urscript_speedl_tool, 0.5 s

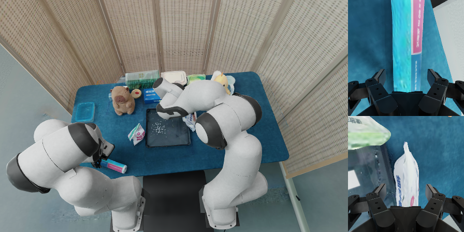R 63 1040 565, 48 87 -7, 87 -49 -12, 68. L -443 1117 294, -8 97 -22, -32 -24 -92, 72. Camera 1150, -2 88 47, 100 2 0

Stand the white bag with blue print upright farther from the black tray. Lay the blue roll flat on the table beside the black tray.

speedl(in_tool([-0.001, 0.000, 0.001, 0.01, 0.00, 0.00]), a=5) # right
rq_move(171) # right
speedl(in_tool([0.002, 0.000, 0.000, -0.02, 0.00, 0.01]), a=5) # left
rq_move(159) # left
